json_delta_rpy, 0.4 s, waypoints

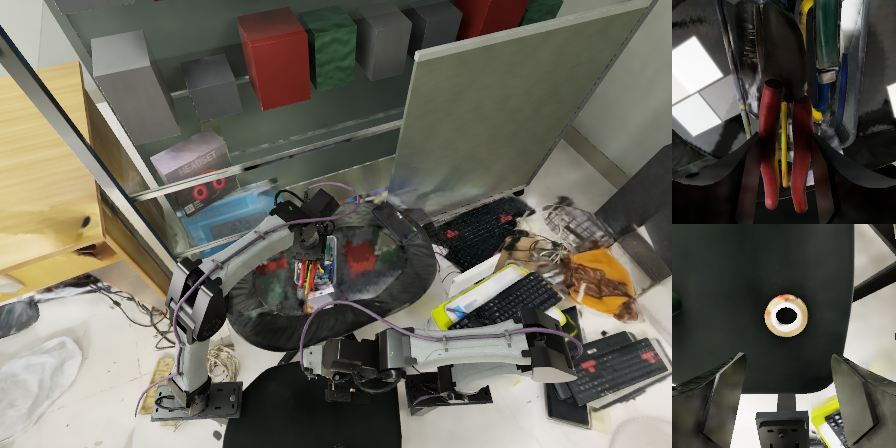R 18 -61 479, 2 43 -90, 100 -7 -1, 71. L 317 27 523, 34 -6 -94, -15 -99 1, 39. Camera -150 -11 1383, 56 -4 -83, -5 -100 1

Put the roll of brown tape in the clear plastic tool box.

{"right": {"position": {"x": -2.3, "y": 7.4, "z": -26.9}, "rotation": {"roll": -0.4, "pitch": -0.6, "yaw": -1.0}}, "left": {"position": {"x": 21.4, "y": 7.0, "z": 15.6}, "rotation": {"roll": 1.1, "pitch": -1.4, "yaw": 5.3}, "grip": 0.00}}
